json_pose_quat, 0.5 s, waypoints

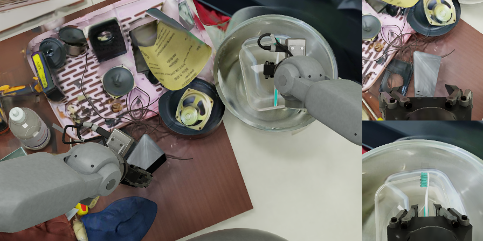R 543 -400 25, 42 -16 -89, -36 -93 0, 29. L 419 25 90, 15 -21 -96, -80 -60 1, 88. Camera 146 8 1365, 25 -10 -96, -36 -93 0
{"right": {"position": [0.543, -0.400, 0.025], "rotation": [0.042, 0.957, -0.178, 0.226], "gripper": 0.029}, "left": {"position": [0.419, 0.025, 0.090], "rotation": [0.062, 0.887, -0.442, 0.117], "gripper": 0.088}}

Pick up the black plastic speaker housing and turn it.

{"right": {"position": [0.529, -0.394, 0.114], "rotation": [0.043, 0.957, -0.179, 0.226], "gripper": 0.030}, "left": {"position": [0.420, 0.013, 0.056], "rotation": [0.062, 0.889, -0.438, 0.118]}}
